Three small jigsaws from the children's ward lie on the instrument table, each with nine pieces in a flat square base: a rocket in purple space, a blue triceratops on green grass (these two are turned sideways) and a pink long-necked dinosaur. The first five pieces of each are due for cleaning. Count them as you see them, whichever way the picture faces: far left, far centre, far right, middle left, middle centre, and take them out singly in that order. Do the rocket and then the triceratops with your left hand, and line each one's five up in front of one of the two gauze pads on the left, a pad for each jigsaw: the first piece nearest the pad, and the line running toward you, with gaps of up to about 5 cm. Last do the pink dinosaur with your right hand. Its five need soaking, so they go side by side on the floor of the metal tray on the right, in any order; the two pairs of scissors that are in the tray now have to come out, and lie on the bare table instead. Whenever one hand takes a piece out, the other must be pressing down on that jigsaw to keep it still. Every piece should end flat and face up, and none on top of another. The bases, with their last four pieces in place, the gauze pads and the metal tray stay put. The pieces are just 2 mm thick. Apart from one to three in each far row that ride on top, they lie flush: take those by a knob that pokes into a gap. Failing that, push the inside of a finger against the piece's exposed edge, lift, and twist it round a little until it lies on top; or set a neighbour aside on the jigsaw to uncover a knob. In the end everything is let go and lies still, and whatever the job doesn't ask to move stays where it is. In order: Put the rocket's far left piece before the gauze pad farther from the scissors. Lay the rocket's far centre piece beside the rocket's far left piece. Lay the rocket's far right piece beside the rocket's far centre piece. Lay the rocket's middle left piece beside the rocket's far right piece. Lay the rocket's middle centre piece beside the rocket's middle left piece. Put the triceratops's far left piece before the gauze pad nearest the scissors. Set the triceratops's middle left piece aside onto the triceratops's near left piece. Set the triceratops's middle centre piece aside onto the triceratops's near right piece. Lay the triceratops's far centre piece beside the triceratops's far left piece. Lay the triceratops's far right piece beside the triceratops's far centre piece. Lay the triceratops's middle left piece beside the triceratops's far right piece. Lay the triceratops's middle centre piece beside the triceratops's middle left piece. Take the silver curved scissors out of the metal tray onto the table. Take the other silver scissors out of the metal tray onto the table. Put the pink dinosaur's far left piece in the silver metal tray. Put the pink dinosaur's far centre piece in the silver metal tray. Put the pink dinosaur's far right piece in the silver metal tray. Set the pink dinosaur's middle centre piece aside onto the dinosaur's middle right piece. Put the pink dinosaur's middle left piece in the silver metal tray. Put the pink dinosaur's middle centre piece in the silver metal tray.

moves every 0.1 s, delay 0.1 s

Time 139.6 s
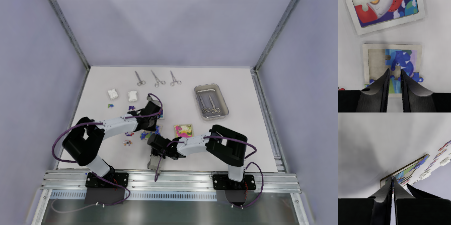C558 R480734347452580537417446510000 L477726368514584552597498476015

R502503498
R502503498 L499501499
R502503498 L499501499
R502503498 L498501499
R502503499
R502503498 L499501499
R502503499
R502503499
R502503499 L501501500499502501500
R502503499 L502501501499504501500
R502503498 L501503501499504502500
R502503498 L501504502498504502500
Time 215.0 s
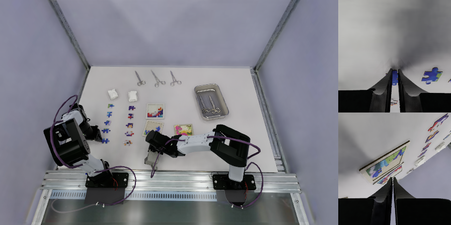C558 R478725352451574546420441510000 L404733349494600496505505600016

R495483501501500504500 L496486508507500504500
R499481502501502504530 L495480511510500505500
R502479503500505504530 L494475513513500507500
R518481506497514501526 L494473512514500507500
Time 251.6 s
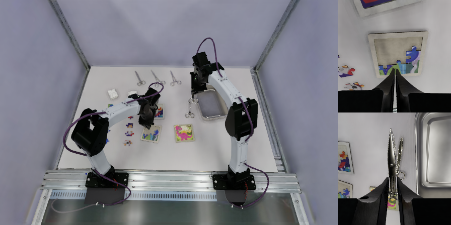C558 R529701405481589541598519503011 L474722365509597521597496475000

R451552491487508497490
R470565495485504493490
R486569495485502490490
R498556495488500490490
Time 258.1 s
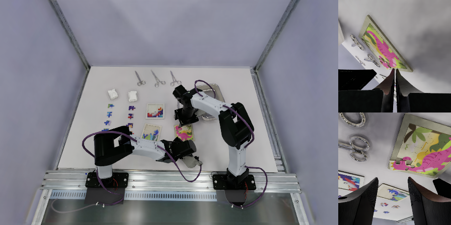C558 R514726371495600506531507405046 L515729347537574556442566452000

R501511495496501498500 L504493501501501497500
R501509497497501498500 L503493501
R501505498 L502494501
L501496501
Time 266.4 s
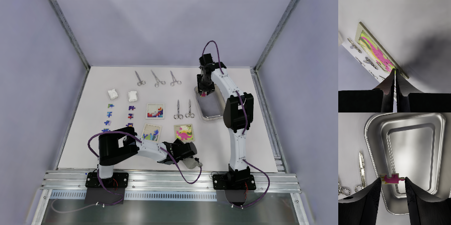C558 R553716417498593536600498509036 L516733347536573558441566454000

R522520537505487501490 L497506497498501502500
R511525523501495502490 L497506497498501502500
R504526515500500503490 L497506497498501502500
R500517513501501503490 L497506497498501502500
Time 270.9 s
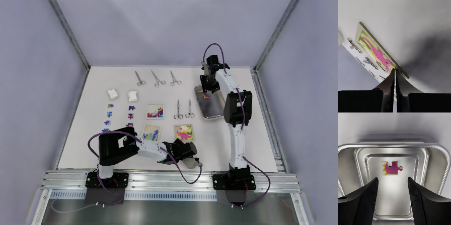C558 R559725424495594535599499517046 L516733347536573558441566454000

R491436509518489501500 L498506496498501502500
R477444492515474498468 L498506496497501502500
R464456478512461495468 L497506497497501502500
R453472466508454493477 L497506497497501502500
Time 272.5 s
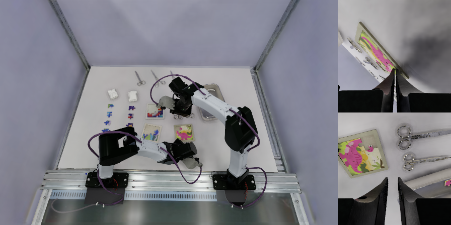C558 R517712373480597515509487599014 L516733347536573558441566454000

R483552482491487489500 L498506496497501502500
R491550489491493490500 L498506497498501502500
R494541494493496492500 L497506497498501502500
R494526497497496496500 L497506497497501502500
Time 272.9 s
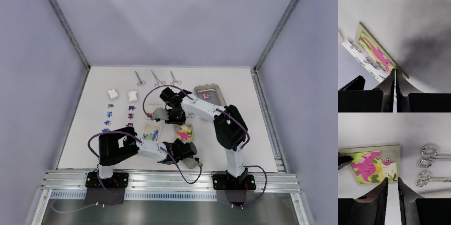C558 R514725367489599503498497600014 L516733347536573558441566454000

R493515498499496498500 L497506497497501502500
R492510499500496499500 L497506497497501502500
R491508501500496500500 L498506496497501502500
R491508501500496500500 L498506496498501502500
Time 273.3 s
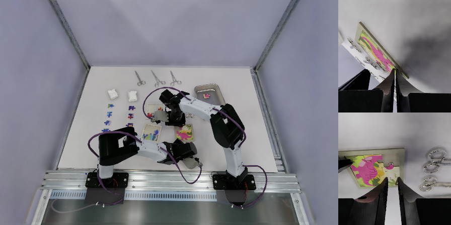C558 R514727366491600502497498600014 L516733347536573558441566454000

R491508501500496500500 L498506496497501502500
R491508501500497500500 L497506497497501502500
R492505502 L497506497497501502500
R493500504 L497506497497501502500
R494496506503500502500 L498506496497501502500
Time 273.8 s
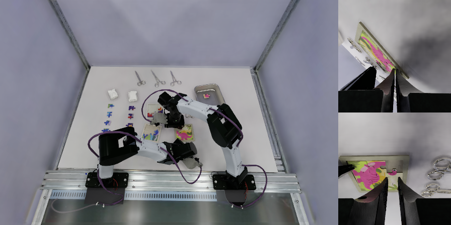C558 R513730365493600499494500600014 L516733347536573558441566454000

R496496505502500502500 L498506496497501502500
R497497504 L498506496497501502500
R499498502 L498506497497501502500
L498506497497501502500
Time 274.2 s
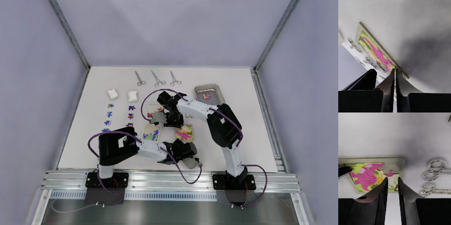C558 R512729366491600502494498600014 L516733347536573558441566454000

L498506497497501502500
R502500499 L498506496497501502500
R502501499 L498506496497501502500
R502500499 L498506496497501502500
R502501499 L498506497497501502500
R502500499 L497506497497501502500
R502500499 L498506497497501502500
R502500499 L498506496497501502500
R502500499 L498506496497501502500
R501500498 L498506496497501502500
R501501498 L498506496497501502500
R502504499 L498506497497501502500
R503506501499500499500 L498506497497501502500
R504511499498500498500 L498506497497501502500
R504515497497500497500 L498506496497501502500
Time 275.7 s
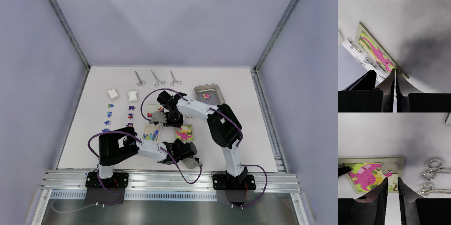C558 R511729367490600502494498600014 L516733347536573558441566454000

R504518496496500496500 L498506496497501502500
R504519496496500496500 L498506496497501502500
R504516496497500496500 L498506497497501502500
R503512497498500497500 L498506497497501502500
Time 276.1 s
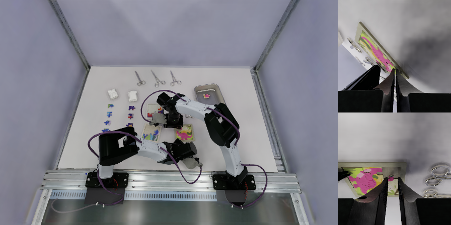C558 R512732366493600499494501600014 L516733347536573558441566454000

R502507498 L498506497497501502500
R502506499 L498506496497501502500
R502505499 L498506496497501502500
R502505500 L498506496497501502500
R502505500 L498506497497501502500
R502505500 L498506497497501502500
R502504500 L498506496497501502500
R502504499 L498506496497501502500
R502504499 L498506496497501502500
R502504499 L498506497497501502500
R502504499 L498506497497501502500
R502504499 L498506497497501502500
R501504498499500500485 L498506496497501502500
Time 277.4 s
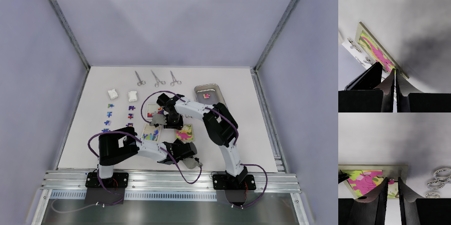C558 R512734366495600498494502600014 L516733347536573558441566454000

R501504498499500500486 L498506496497501502500
R501504498499500500491 L498506496497501502500
R500504499499500500495 L498506497497501502500
R501504499499500500495 L498506496497501502500
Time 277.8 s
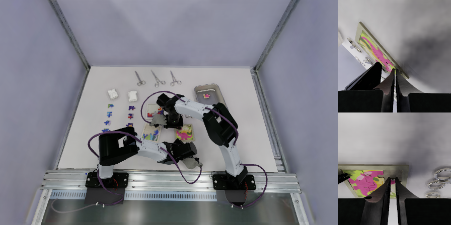C558 R513734365495600498494502600006 L516733347536573558441566454000

R500503499499500500495 L498506496497501502500
R499494501502500502495 L498506496497501502500
R497484504504500504495 L497506497497501502500
R496477505505500505495 L497506497497501502500
R495470506507500507495 L498506497497501502500
R495470506507500507495 L498506496497501502500
R495471506507500507495 L498506496497501502500
R495473506506500506495 L498506496497501502500
R495476505505500505495 L498506497497501502500
R496478504505500505495 L498506497497501502500
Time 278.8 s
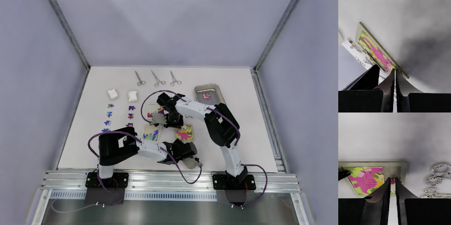C558 R512732366494600500494500600006 L516733347536573558441566454000

R496478504505500505495 L498506497497501502500
R496479504504500505495 L498506496497501502500
R496484503503500504495 L498506496497501502500
R498492502 L498506496497501502500
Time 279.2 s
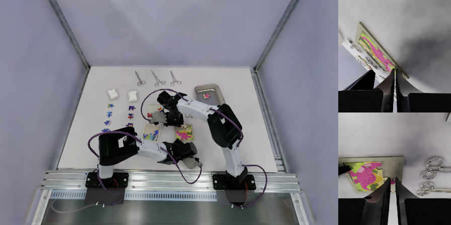C558 R512727367490599503494496600006 L516733347536573558441566454000

L498506497497501502500
R499502500 L498506497497501502500
R499502500 L498506496497501502500
R499502500 L498506496497501502500
R499502500 L498506496497501502500
R499502500 L497506497497501502500
L498506497497501502500
L498506497497501502500
L498506496497501502500
L498506496497501502500
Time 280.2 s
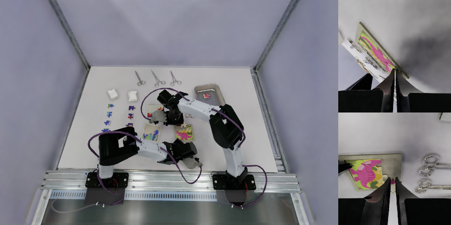C558 R511726367489599504494495600006 L516733347536573558441566454000

R500502500 L498506496497501502500
R501503500 L498506497497501502500
R501503500 L498506497497501502500
R501503500 L498506496497501502500
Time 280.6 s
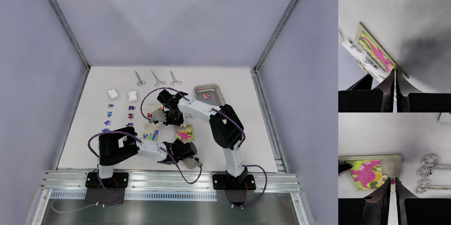C558 R511726367489599504494495600006 L516733347536573558441566454000

L498506496497501502500
L498506496497501502500
L498506497497501502500
L497506497497501502500
R500492501502501502495 L498506497497501502500
R500484503503503503495 L498506496497501502500
R503474509505510507494 L498506496497501502500
R506464515507517510495 L498506496497501502500
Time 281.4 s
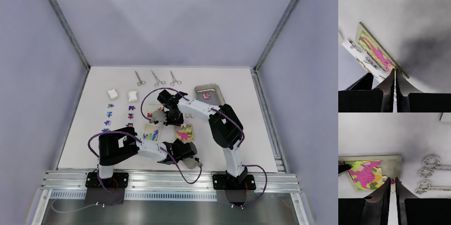C558 R511727367489599504494496600006 L516733347536573558441566454000

R514457526507528513495 L497506497497501502500
R520455534508535514495 L498506496497501502500
R527461543507542515494 L498506496497501502500
R533470546505545514494 L498506496497501502500
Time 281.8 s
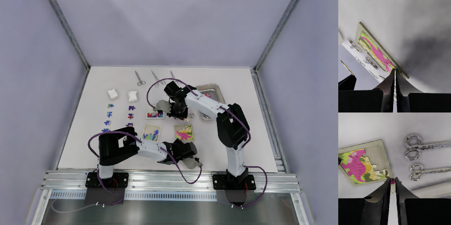C558 R517718375483598511518492598006 L516733347536573558441566454000

R536477548504547513494 L497506497497501502500
R536480550504547513494 L497506497497501502500
R535486551504547512494 L497506497497501502500
R536495550502548511494 L498506496497501502500
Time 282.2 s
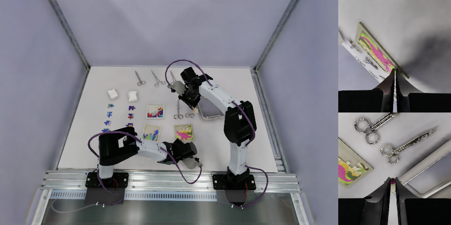C558 R532711392481595525564493576006 L516733347536573558441566454000

R538502549501548509494 L498506496497501502500
R540503549502548509494 L498506496497501502500
R541500550504546507494 L498506496497501502500
R542498550505543506494 L498506497497501502500
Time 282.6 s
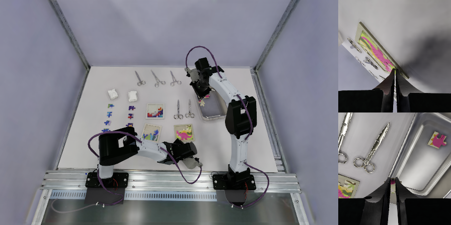C558 R545712406485594531591500541006 L516733347536573558441566454000

R532510540502531503494 L498506497497501502500
R523525528498519500494 L497506497497501502500
R511538510494509498494 L498506496497501502500
R504542501492503497494 L498506496497501502500
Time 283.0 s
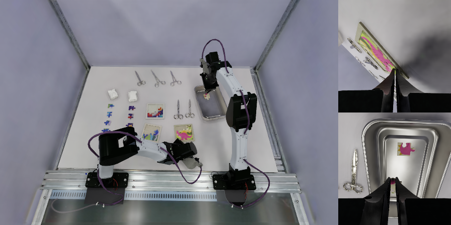C558 R554717417491594533598503519006 L516733347536573558441566454000

R501534498493501497494 L498506496497501502500
R500526498495501497494 L498506497497501502500
R500518499497501497494 L498506496497501502500
R500513500498501497494 L498506496497501502500
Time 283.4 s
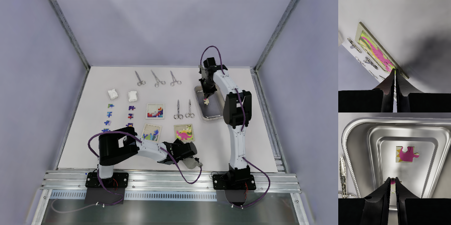C558 R554728416492596525598503519006 L516733347536573558441566454000

R500508501 L498506496497501502500
R500507501 L497506497497501502500
R500505501 L497506497497501502500
R500503502 L498506497497501502500
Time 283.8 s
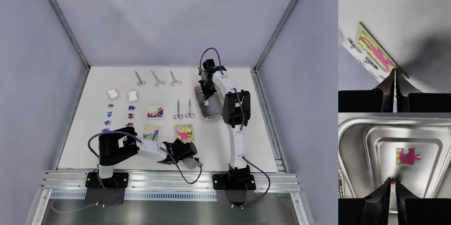C558 R555730416492597524598503519006 L516733347536573558441566454000

R500503502 L498506496497501502500
R500503502 L498506496497501502500
R500503502 L498506496497501502500
R500504502 L498506496497501502500
R500503502 L498506497497501502500
R500503501 L497506497497501502500
R500504501 L497506497497501502500
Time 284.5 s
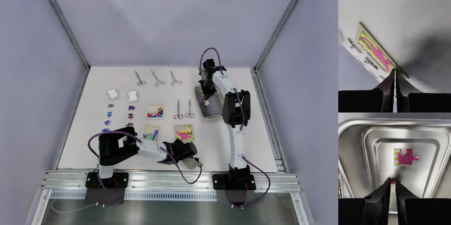C558 R555730416494597525598501518006 L516733347536573558441566454000

R500503500 L498506496497501502500
R499502499 L498506496497501502500
L498506496497501502500
R499501498 L498506497497501502500
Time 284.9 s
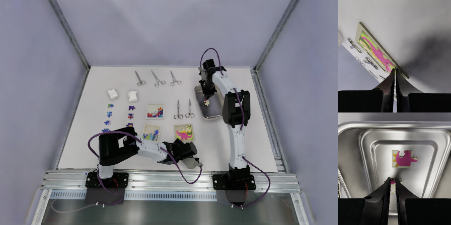C558 R556730417495597525598500517006 L516733347536573558441566454000

L498506497497501502500
L498506496497501502500
L498506496497501502500
L498506496497501502500
L497506497497501502500
L497506497497501502500
L497506497497501502500
L498506496497501502500
L498506496497501502500
L498506496497501502500
L498506496497501502500
L498506496497501502500
R500498501500500500514 L498506496497501502500
R501498501501500500509 L497506497497501502500
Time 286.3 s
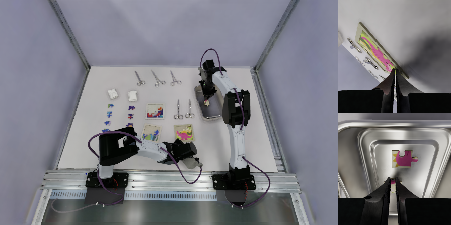C558 R556731416495597525599501517007 L516733347536573558441566454000

R501493502502500500507 L497506497497501502500
R500487502503500500500 L497506497497501502500
R500480503504500501500 L498506496497501502500
R500475504506500501500 L498506496497501502500
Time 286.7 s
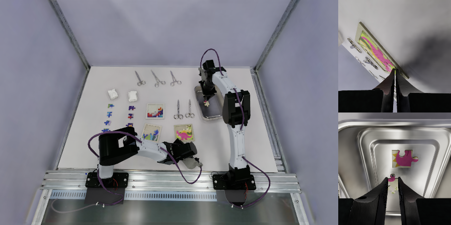C558 R556731416495597525599501517014 L516733347536573558441566454000

R500469505507500501500 L498506496497501502500
R500464506508500501500 L497506497497501502500
R499458506510500502500 L497506497497501502500
R499455506511500502500 L497506497497501502500
R499445506513500502500 L498506496497501502500
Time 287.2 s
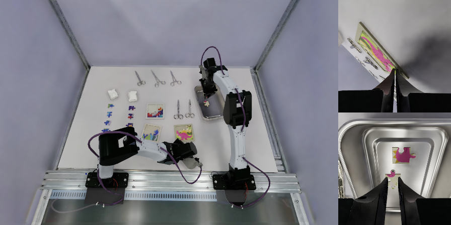C558 R556725417494595529599501517014 L516733347536573558441566454000

R500438506514500503500 L498506496497501502500
R488444488511502504532 L498506496497501502500
R477451470507503504532 L498506496497501502500
R464466447501502504524 L498506496497501502500
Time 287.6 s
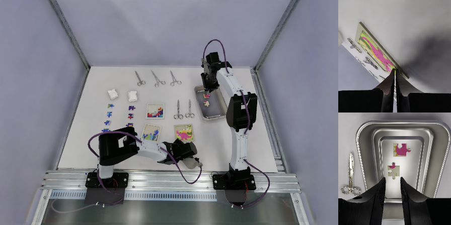C558 R554711414492592538599502516045 L516733347536573558441566454000

R455476437497501504500 L498506497497501502500
R454487433494500504500 L497506497497501502500
R458493432492500503500 L497506497497501502500
R462504434488500501500 L498506496497501502500
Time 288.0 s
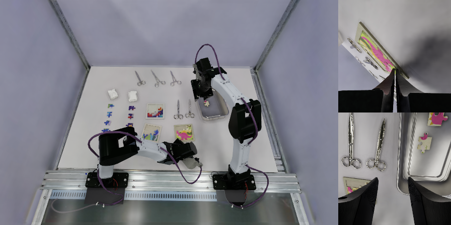C558 R539707397488594533598505520046 L516733347536573558441566454000

R464513436486499499500 L498506496497501502500
R473527450485498496500 L498506496497501502500
R484540461483497494500 L498506496497501502500
R497544477484498492500 L498506496497501502500
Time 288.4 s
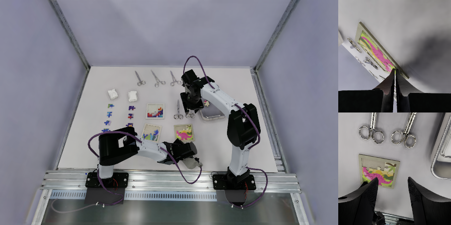C558 R527712379488597521597507524046 L516733347536573558441566454000

R504550487484499491500 L497506497497501502500
R508545489486500492500 L497506497497501502500
R509534491489501494500 L497506497497501502500
R508518494493501496500 L498506496497501502500
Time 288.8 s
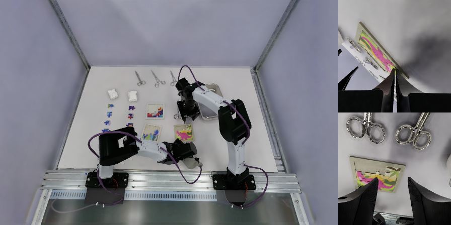C558 R526726375495600508597503525046 L516733347536573558441566454000

R506509497496501498500 L498506496497501502500
R505505498497501498500 L498506496497501502500
R504504498497501498500 L498506496497501502500
R504504498497501498500 L498506497497501502500
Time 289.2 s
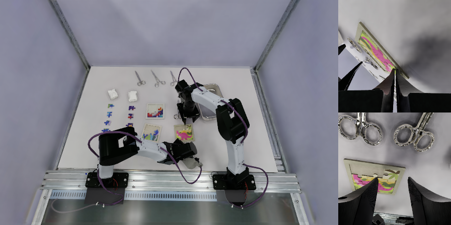C558 R526728374496600505597502525046 L516733347536573558441566454000

R505504498497501499500 L497506497497501502500
R504503498 L497506497497501502500
R502501498 L498506496497501502500
R502500499 L498506496497501502500
L498506496497501502500
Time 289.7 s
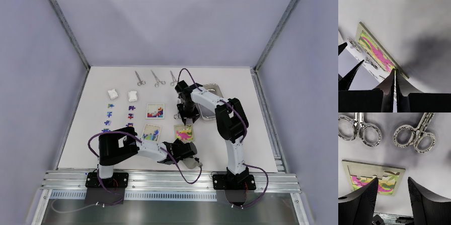C558 R527729373497600504597502525046 L516733347536573558441566454000

L497506497497501502500
L498506496497501502500
L498506496497501502500
L498506496497501502500
L497506497497501502500
L497506497497501502500
L498506497497501502500
L498506496497501502500
